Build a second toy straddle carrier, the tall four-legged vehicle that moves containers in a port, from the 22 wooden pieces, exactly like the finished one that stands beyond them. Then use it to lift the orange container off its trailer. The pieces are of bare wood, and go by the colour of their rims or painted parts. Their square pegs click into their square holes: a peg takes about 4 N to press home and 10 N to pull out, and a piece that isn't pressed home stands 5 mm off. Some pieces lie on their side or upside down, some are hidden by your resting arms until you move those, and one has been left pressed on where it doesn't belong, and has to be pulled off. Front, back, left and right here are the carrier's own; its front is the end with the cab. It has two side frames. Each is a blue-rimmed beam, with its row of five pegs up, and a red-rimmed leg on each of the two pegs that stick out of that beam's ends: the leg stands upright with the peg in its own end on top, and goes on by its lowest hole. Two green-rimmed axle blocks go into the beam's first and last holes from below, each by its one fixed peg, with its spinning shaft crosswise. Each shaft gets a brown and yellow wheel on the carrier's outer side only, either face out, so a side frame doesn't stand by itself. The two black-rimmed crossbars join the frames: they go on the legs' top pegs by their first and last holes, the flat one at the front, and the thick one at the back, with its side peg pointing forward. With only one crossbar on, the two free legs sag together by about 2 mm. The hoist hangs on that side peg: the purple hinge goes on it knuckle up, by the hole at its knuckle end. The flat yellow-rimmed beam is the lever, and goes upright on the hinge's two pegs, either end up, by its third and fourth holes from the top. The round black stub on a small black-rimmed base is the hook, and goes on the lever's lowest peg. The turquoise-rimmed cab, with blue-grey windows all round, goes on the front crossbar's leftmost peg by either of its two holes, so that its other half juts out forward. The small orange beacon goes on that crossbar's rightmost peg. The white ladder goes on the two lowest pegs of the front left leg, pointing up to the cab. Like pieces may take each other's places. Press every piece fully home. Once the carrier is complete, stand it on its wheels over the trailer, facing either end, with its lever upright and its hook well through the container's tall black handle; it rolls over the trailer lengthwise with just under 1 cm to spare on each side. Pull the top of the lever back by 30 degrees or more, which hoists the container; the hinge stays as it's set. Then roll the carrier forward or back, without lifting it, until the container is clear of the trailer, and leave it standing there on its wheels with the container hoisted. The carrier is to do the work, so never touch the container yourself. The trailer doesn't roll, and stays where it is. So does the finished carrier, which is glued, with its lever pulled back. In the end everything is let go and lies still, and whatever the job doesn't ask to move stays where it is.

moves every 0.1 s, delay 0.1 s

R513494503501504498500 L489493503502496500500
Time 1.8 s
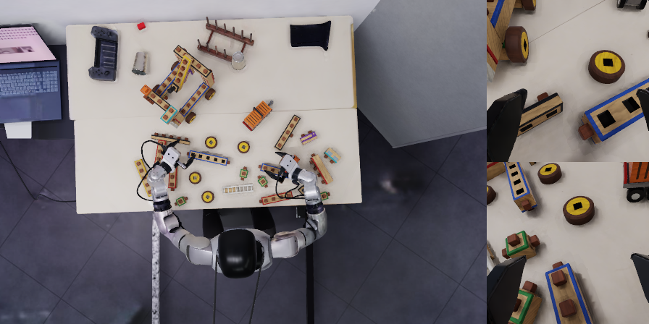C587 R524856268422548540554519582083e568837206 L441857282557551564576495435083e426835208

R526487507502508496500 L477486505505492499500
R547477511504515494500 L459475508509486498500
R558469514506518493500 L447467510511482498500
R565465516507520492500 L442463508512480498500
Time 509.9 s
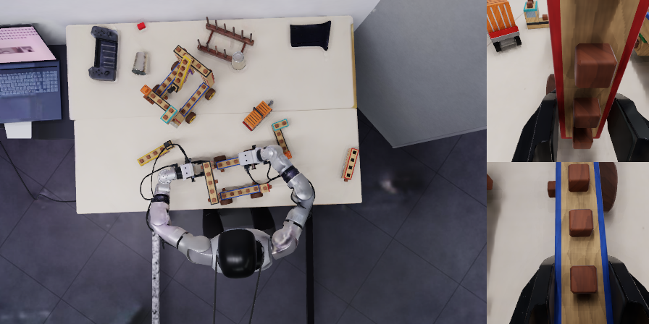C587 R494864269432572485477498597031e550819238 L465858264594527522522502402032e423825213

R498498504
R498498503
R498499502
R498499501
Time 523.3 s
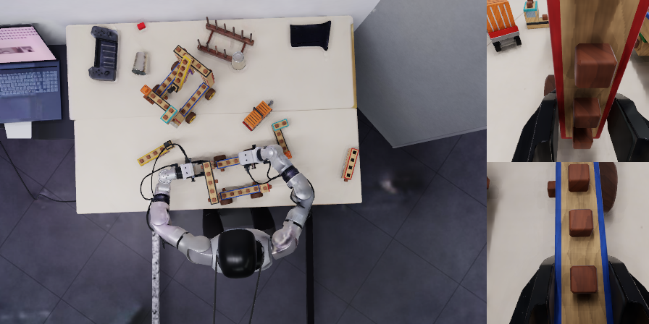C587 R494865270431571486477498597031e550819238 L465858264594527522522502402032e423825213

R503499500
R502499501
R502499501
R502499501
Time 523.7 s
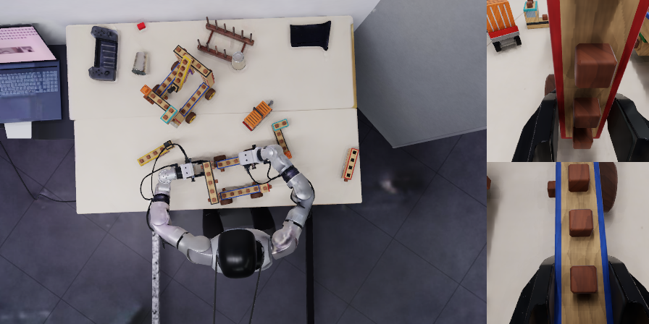C587 R494864270431571486477498597031e550819238 L465858264594527522522502402032e423825213

hold
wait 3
R503500501
R505500501
R508500502
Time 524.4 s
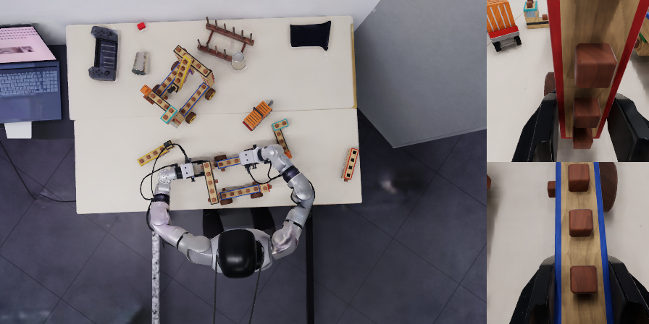C587 R495864270431571486477498597031e551819238 L465858264594527522522502402032e423825213

R511501503
R511501503
R510501503
R509501502
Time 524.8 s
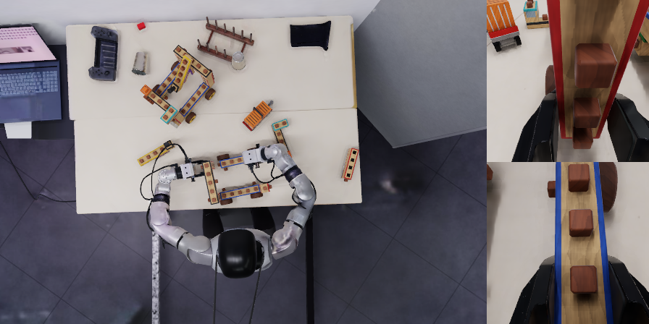C587 R498864271431571486477498597031e552819237 L465858264594527522522502402032e423825213

R509501502
R509501502
R506501502
R505502501
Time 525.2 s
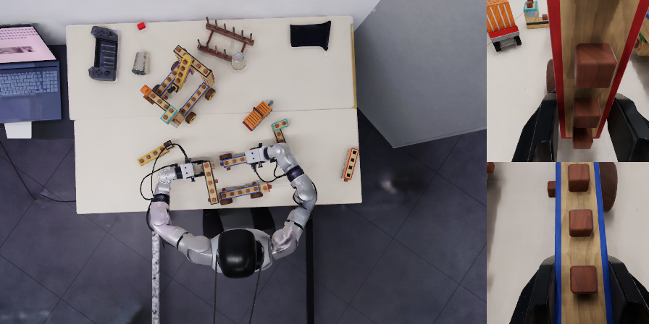C587 R501864271431571486477498597031e552819237 L465858264594527522522502402032e423825213

R505502501
R504502501
R503501501
R502502500
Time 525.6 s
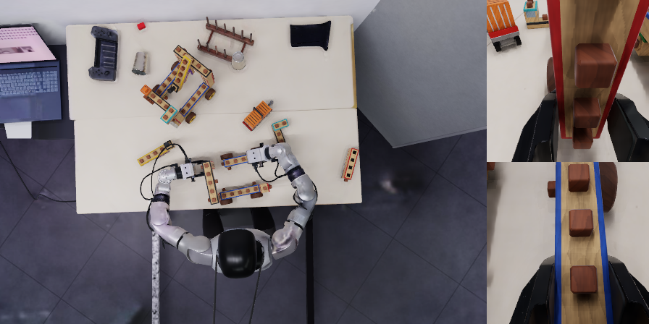C587 R502864272431571486477498597031e553819237 L465858264594527522522502402032e423825213

R502501500
hold
R501502500
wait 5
R497500503
R495500506
R491500512
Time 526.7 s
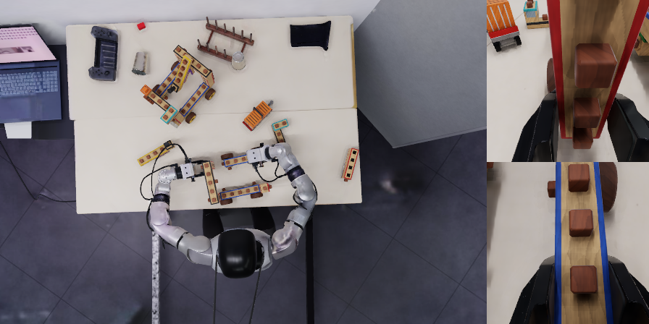C587 R501865272431571485478498597031e551819238 L465858264594527522522502402032e423825213

R488499516
R488499517
R492499516
R495498513
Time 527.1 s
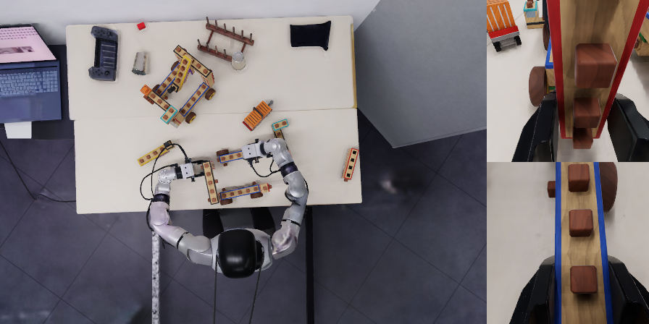C587 R496865277431571485477498597031e542820240 L465858264594527522522502402032e423825213

R497498510
R500498506
R501499503
R500498502
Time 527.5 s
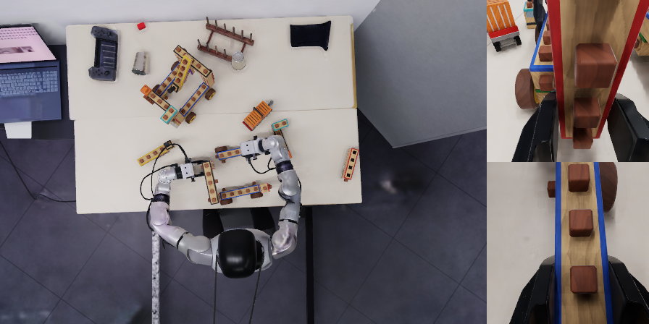C587 R495865279431571485478498598031e538820241 L465858264594527522522502402032e423825213

R499498501
R499498501
R498498501
hold
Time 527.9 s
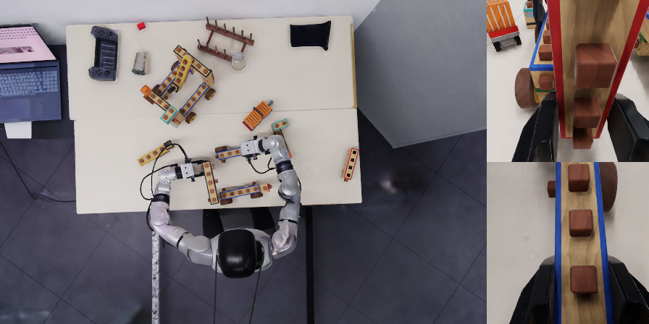C587 R495864279431571486478498598031e538820241 L465858264594527522522502402032e423825213

hold
hold
hold
hold
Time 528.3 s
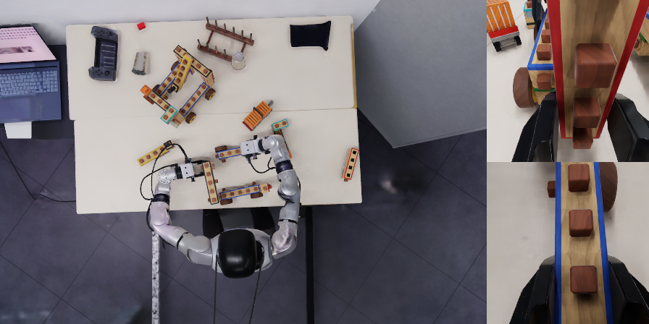C587 R495864279431571486478498597031e539820241 L465858264594527522522502402032e423825213

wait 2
R500500495
R501500491
R499501483
R498501479499500502490
R496500480
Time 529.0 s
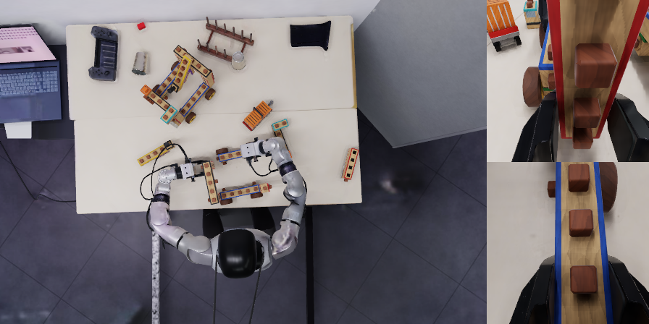C587 R497865275432572486477497597031e545819240 L465858264594527522522502402032e423825213

R494499482
R494499488
R496499493
R497500497
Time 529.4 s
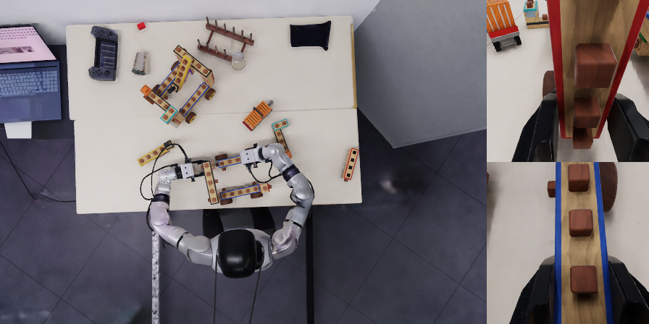C587 R495864270431571485476497597031e550819238 L465858264594527522522502402032e423825213

hold
hold
hold
hold
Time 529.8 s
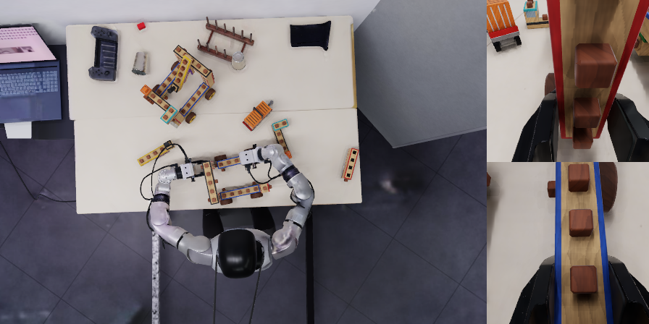C587 R495865270431571485477498597031e550819238 L465858264594527522522502402032e423825213

hold
R500498501
hold
hold
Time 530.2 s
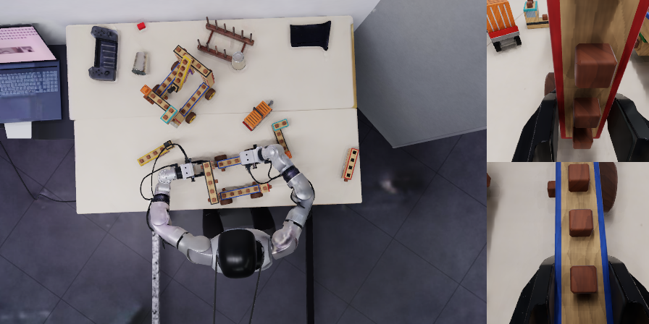C587 R495864270431571486477498597031e550820238 L465858264594527522522502402032e423825213

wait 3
R499499501
R498499502
R498499502
R498498502
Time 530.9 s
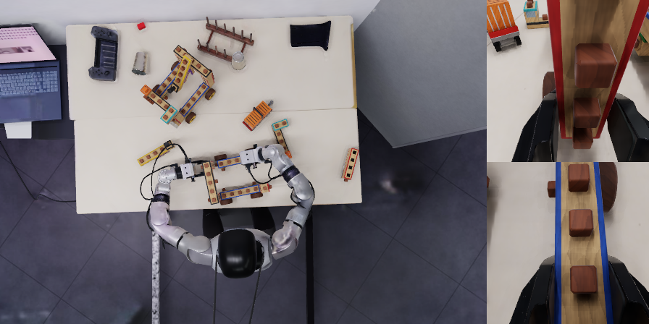C587 R495865271430571486478498598031e550820238 L465858264594527522522502402032e423825213

R498497502
R498498501
R497498500
R497498500
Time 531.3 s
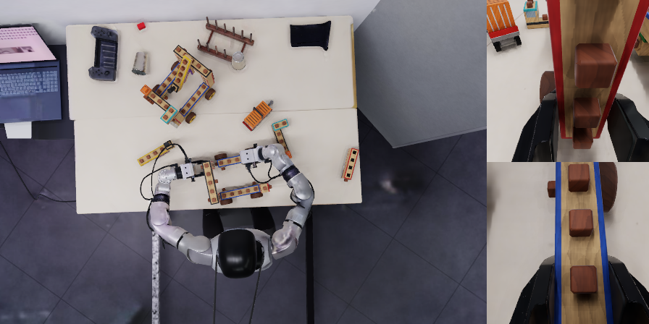C587 R495864271430571486479498598031e550819238 L465858264594527522522502402032e423825213

R497498500
R499499500
hold
hold
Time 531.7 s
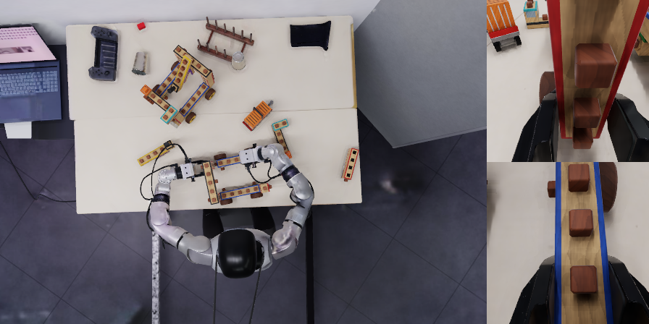C587 R494864271430570486478498597031e550819238 L465858264594527522522502402032e423825213

R499500500
R499500499
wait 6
R500500500
R499501500
R499501499
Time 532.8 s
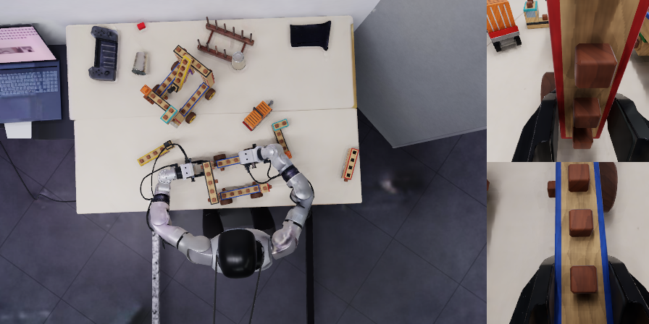C587 R494864271430570486478498597031e550819238 L465858264594527522522502402032e423825213

R499501499
R498501499
R498501499
R497501499
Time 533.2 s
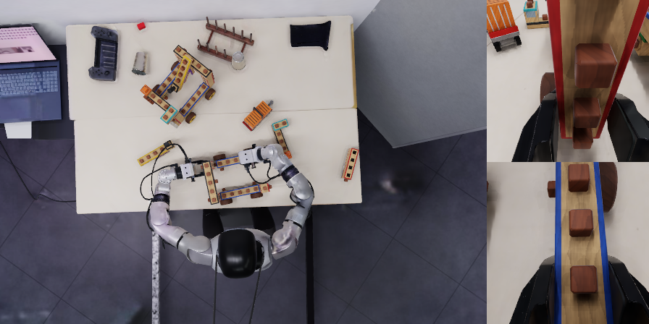C587 R494864271430571486478497597031e550819238 L465858264594527522522502402032e423825213

R496501498
R495501498
R495500498
R495500498
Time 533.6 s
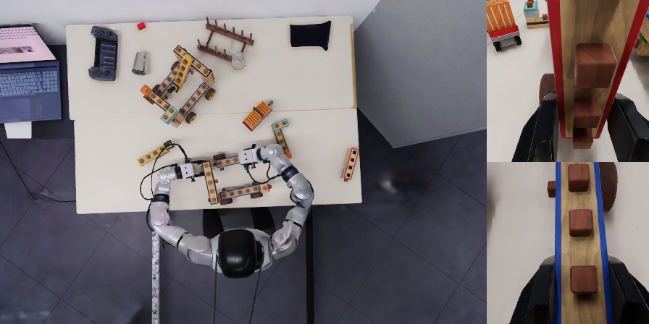C587 R494864271431571486479498598031e550819238 L465858264594527522522502402032e423825213

R496500498
R496500498
R496500498
R496500498
R496500498
R496499498
R497499498
R498499499
R498499499
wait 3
R500500499
R501499499
R502499499
R502500499
R502500498
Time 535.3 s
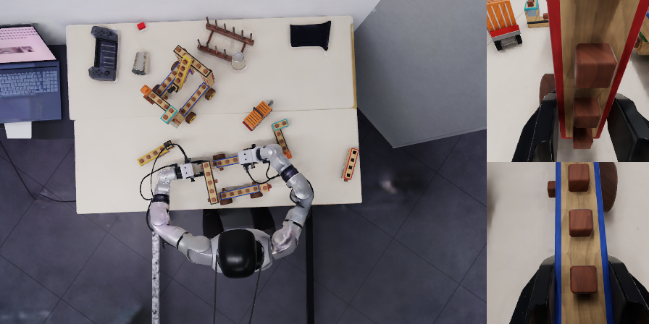C587 R493864271431571487479498598031e549819238 L465858264594527522522502403032e423825213

R502500498
R501500498
R501500498
R503501499 L498501500
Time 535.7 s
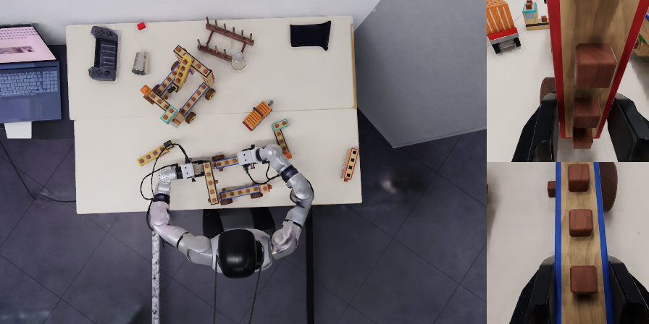C587 R493864270430570486477497597031e550819238 L466858264594527521521502402032e423825213

R502501499 L498501500
R501501499 L498500500
R500501499
hold
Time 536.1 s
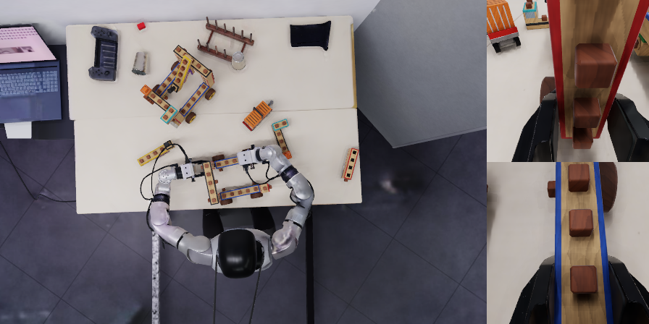C587 R492864270431571487478497597031e550819238 L465858264594527521522502402032e423825213

R500501499
hold
hold
hold
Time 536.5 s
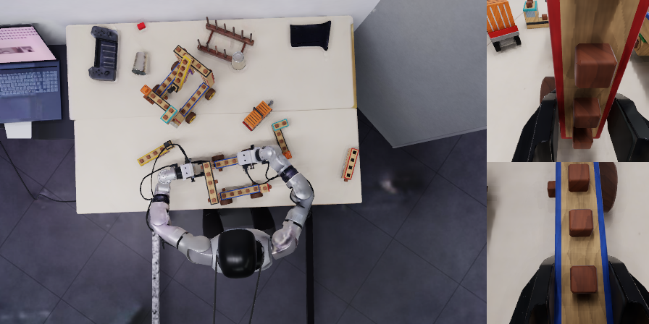C587 R492864270430571486478497597031e550819238 L465858264594527521522502402032e423825213

hold
R496499498 L503499500500501500490
R491498496500499502490 L506498500500502499490
R489497495500498502490 L507497500
R488496495500497503490 L509496500501502498490
R491496496500498502490 L508497500501502498490
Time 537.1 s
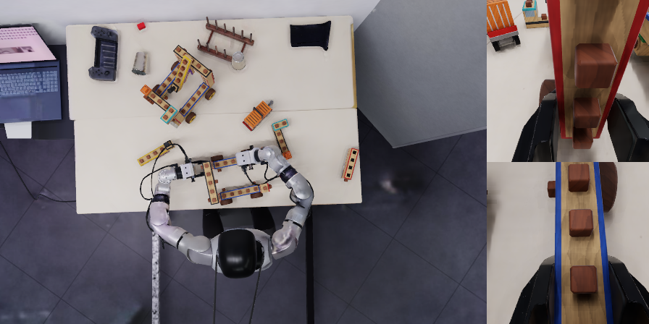C587 R491864269431571486478497598031e549819238 L465858264594528521522501402032e423824213

R491496497500498502490 L508497501501502498490
R491496497500498503490 L508496501501502498490
R492496497501498503490 L508496501501502498490
R496497499501499502490 L505498501
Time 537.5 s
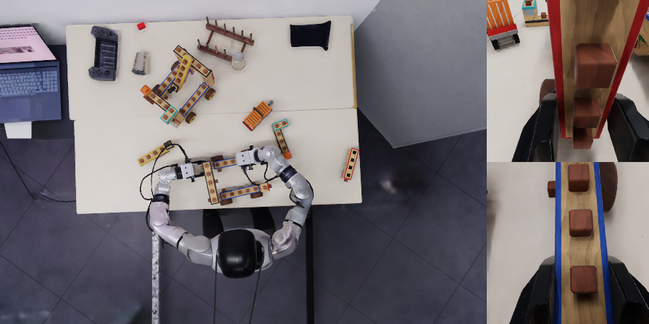C587 R491864269431571486479498598031e549819238 L465858264594528521522501402032e423824213

R500499501501500500490 L502499501501500499490
R504500502 L500499501
R508500503 L499499501500499500490
R507500503
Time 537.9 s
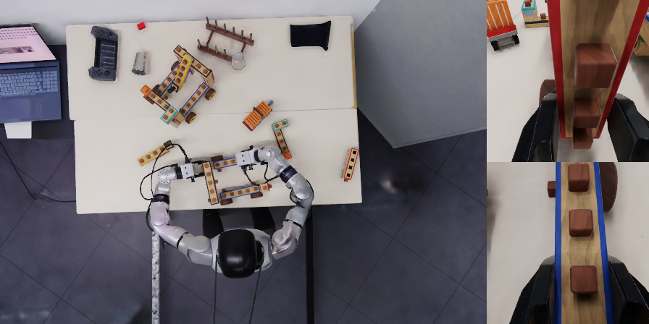C587 R491864269430570486478497597031e550820238 L466858264594527521521501402032e423825213

R506500502
R505500502
R505500502 L498500501
R505500502 L498500501
R505500502
R505501502 L498500501
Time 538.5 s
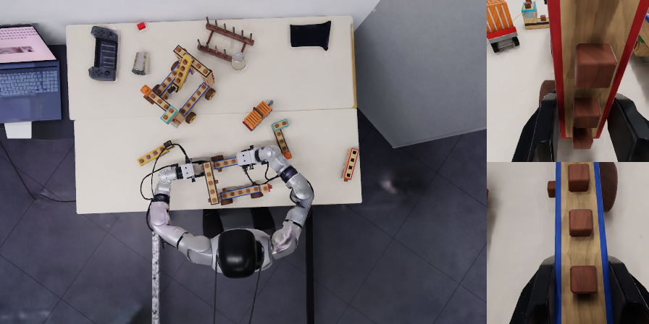C587 R492864269430570486478497597031e550820238 L466858264594527521521501402032e423825213

R504501502 L498501501
R504501502
R503501501
R503501501
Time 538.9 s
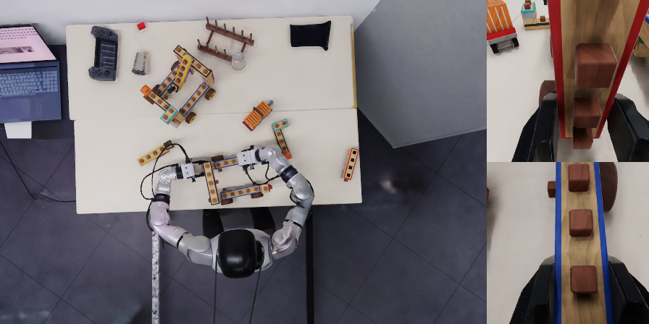C587 R492864269430570486477497597031e550820238 L466858264594526520521501402031e423825213

R503501501
R502501501
R502501501
R502501501
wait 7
R502503501499501499490 L498503501
R502505502498501499490 L498505502498500501490
R502505502 L498505501
R501504501 L498504500
R501502500 L498502500
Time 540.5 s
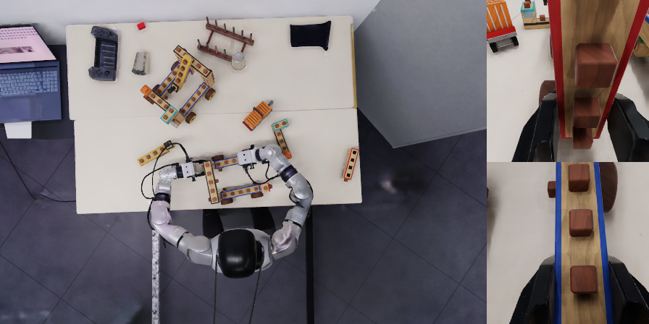C587 R492865270430570485478498597031e549820238 L466858265594527520520500402031e424825214

R501502500 L498502500
R501502500 L498502500
R502502500 L498502500
R502502500 L498502499
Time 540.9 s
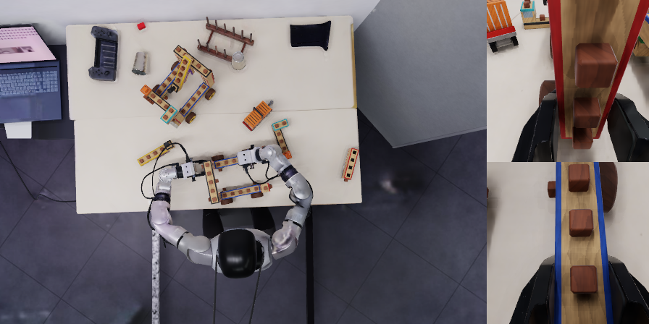C587 R492865270430570485478498597031e549820238 L466858265594527519520500402031e424825214

R501502500 L498502499
R502502500 L499502500
R502502500 L499502500
R502502500 L498502499
R501502500 L499502500
R502502500 L499502500
R502502500499501499521 L498502500
R501502500499501499521 L499502499
R501503501499501499518
R499503501 L504500499
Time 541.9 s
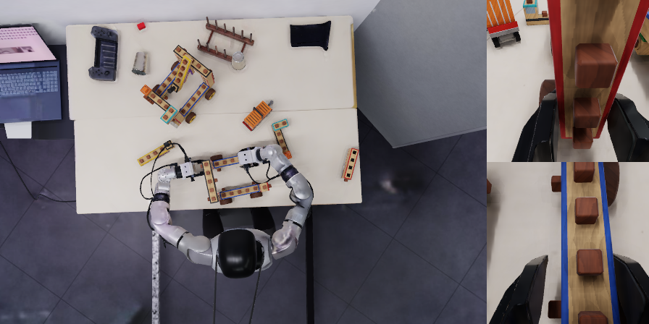C587 R493865270430570485477499597051e549820238 L465859265594528521522499402031e424825214

R499502501 L504501499
R498501499 L503501499
R498501499 L503500499
R504495500 L502500499
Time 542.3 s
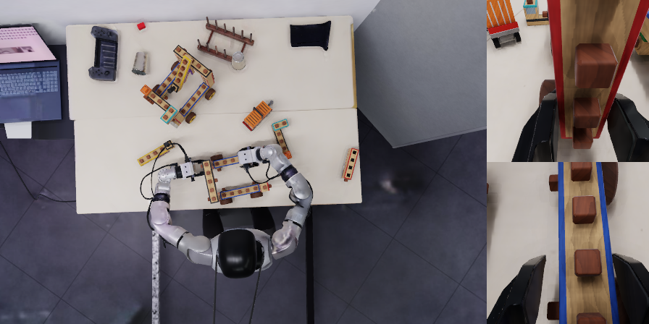C587 R493865270430570485478499598052e550819238 L465859265594528521522500402031e424825214

R511489502 L502500499
R518477503
R521468505
R517450507
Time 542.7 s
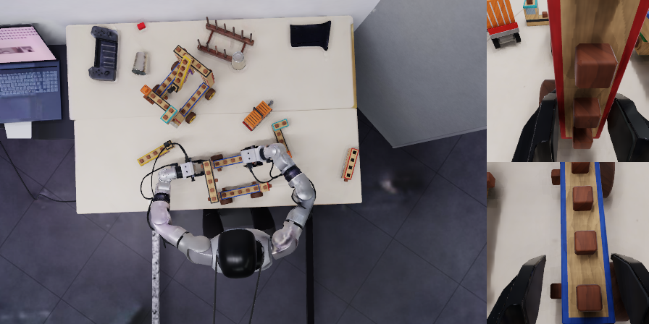C587 R500858272432571485478499598052e552814238 L465859265594528521522500402031e424825214

R511436508
R510430507500501503500
R512433506500502503500
R522446503504508506500
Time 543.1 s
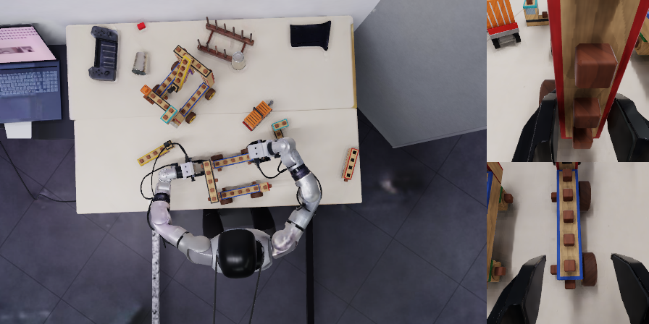C587 R504837275431571487478497598052e557806236 L465859265594528521522500402031e424825214

R531457502508513509500
R544474498514519514500
R546484494519521518500
R549487493523523521500
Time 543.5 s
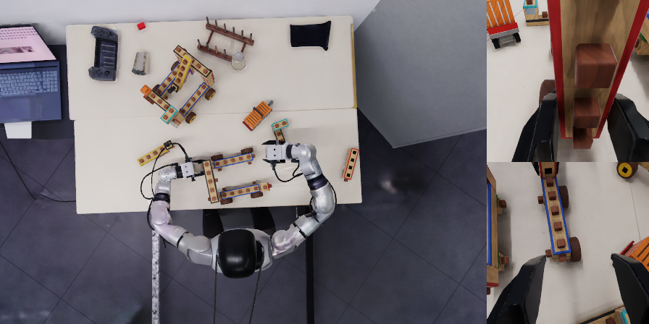C587 R522829275424563514505484599052e568801224 L465859265594528521522500402031e424825214

R546482494525522523500
R547478496526523525500
R551477498526524526500
R556481496522527526500
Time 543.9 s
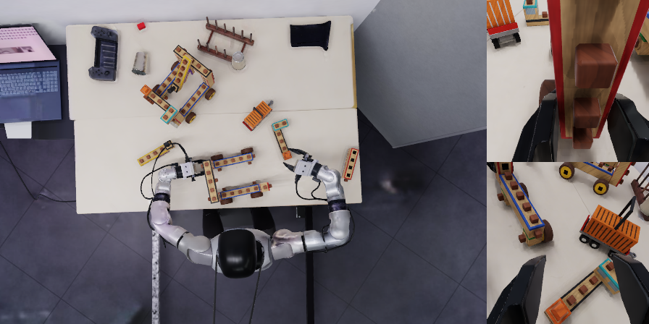C587 R541828271421535549539467586052e577798206 L465859265594528521522500402031e424825214

R563488494517530525500
R569498488510534522500
R571504485505536520500
R568514480497538516500
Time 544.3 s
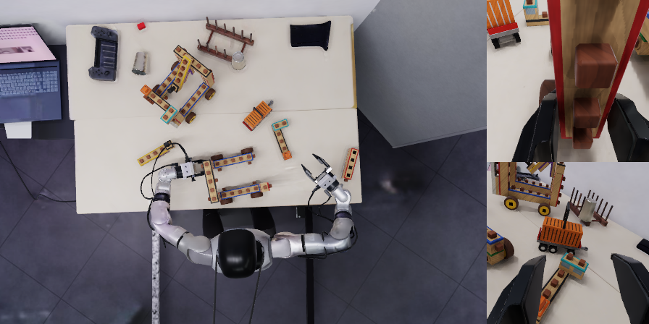C587 R562828268440506580576475560052e578798201 L465859265594528521522500402031e424825214

R564521477492537514500
R561524474488538511500
R557512481493537509500
R550503490498535506500
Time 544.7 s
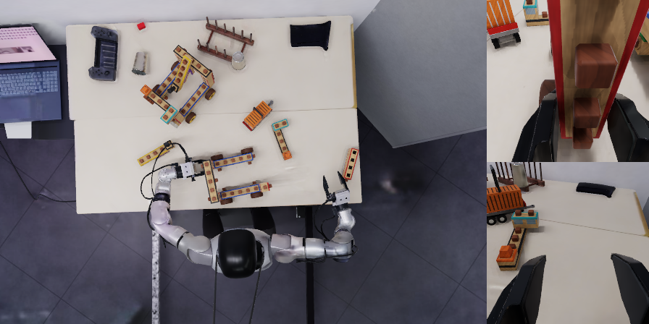C587 R585840256482517597598495519052e579798194 L465859265594528521522500402031e424825214

R553515483494536505500
R548533482491531503500
R540544486491526502500
R525555494491515499500
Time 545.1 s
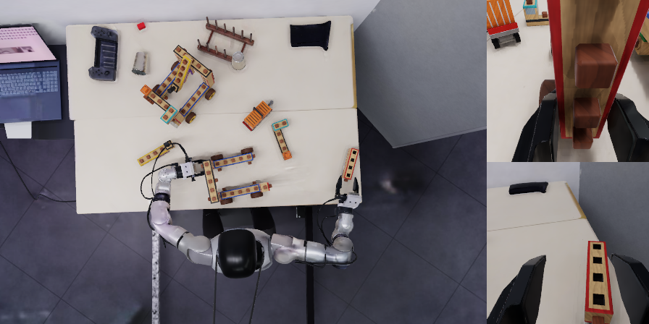C587 R601845254519517597598503480052e579803188 L465859265594528521522500402031e424825214

R516563495489507498500e497551488
R509552497491502496500e494544493
R508540496491500496500
R506521495493499496500
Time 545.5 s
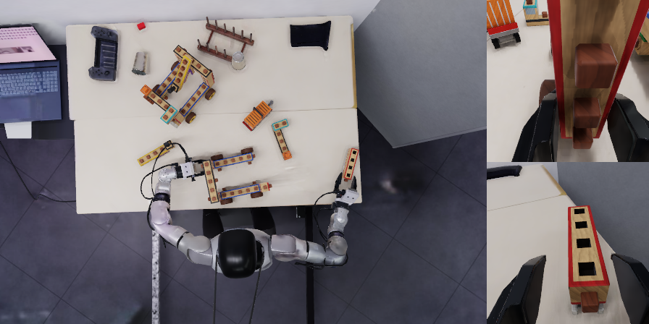C587 R603862256525522594596503474052e578818186 L465859265594528521522500402031e424825214

R505513492495500497500
R503507492496500498500
R503505493497500498500
R503504493497500498500
